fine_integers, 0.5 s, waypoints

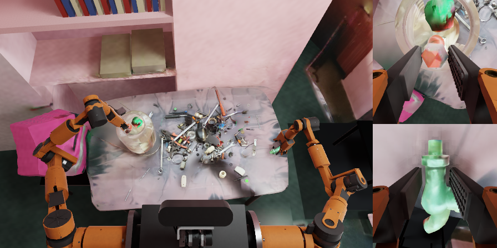R 491 -495 23, 0 -1 -100, 95 30 -1, 33. L 499 301 354, 20 -12 -97, -75 -66 -8, 32. Camera -29 22 1453, 43 0 -90, 0 -100 0
49144,-49522,2275,-18556,-25348,129,3323,49938,30144,35373,28204,-12811,3652,3153

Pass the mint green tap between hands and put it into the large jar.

49154,-49534,2252,-18556,-25348,129,0,50422,29902,32732,28643,-13013,2871,0
